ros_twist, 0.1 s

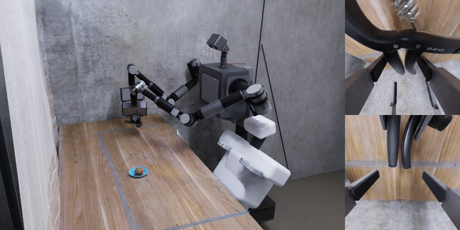R 538 -231 132, 0 0 -100, 100 -1 0, 73. L 540 -159 95, -14 -56 -82, 96 -28 3, 48. Camera 951 1677 809, -32 -88 -34, -94 34 0

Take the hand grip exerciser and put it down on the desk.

right_twist: {linear: {x: 0.000, y: 0.065, z: -0.066}, angular: {x: -0.02, y: -0.01, z: -0.10}}
right_gripper: {position: 0.069}
left_twist: {linear: {x: 0.000, y: 0.000, z: 0.000}, angular: {x: 0.00, y: 0.00, z: 0.00}}
left_gripper: {position: 0.003}
